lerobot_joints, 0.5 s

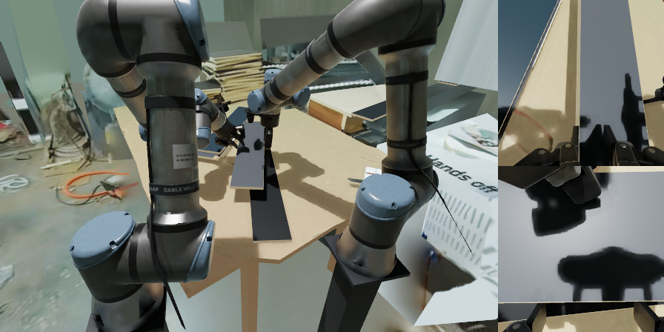R joints -64 -107 -111 -49 93 -48, 541 -176 58, 1 6 -100, 96 -27 -1, 88. L joints -100 -115 -117 -9 62 -10, 566 -62 84, 34 -54 -77, -23 -84 49, 29. Camera -401 111 584, 83 -18 -53, -22 -98 0
{"right_j1.pos": -63.9, "right_j2.pos": -107.4, "right_j3.pos": -111.2, "right_j4.pos": -49.5, "right_j5.pos": 92.6, "right_j6.pos": -48.4, "right_grip.pos": 100, "left_j1.pos": -100.2, "left_j2.pos": -114.7, "left_j3.pos": -117.1, "left_j4.pos": -9.1, "left_j5.pos": 62.1, "left_j6.pos": -10.3, "left_grip.pos": 33}

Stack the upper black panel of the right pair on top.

{"right_j1.pos": -64.7, "right_j2.pos": -111.4, "right_j3.pos": -105.3, "right_j4.pos": -51.0, "right_j5.pos": 93.0, "right_j6.pos": -48.2, "right_grip.pos": 100, "left_j1.pos": -98.9, "left_j2.pos": -117.8, "left_j3.pos": -111.3, "left_j4.pos": -13.4, "left_j5.pos": 59.9, "left_j6.pos": -7.3, "left_grip.pos": 32}
